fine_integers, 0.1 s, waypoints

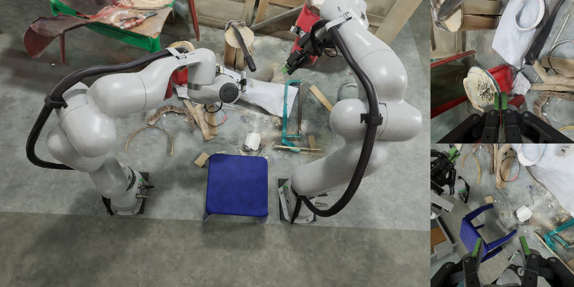R 447 -294 378, -38 57 -72, 40 -60 -69, 60. L 446 14 304, 67 15 -73, -72 -10 -68, 6. Camera -232 3 1274, 35 0 -94, 4 -100 2
44664,-29355,37763,-22943,-6925,2813,5988,44596,1378,30410,-18872,16012,-5931,575

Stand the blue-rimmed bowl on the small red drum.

44908,-29620,37764,-23064,-7250,2828,6002,46972,2640,29831,-19399,15003,-5756,43
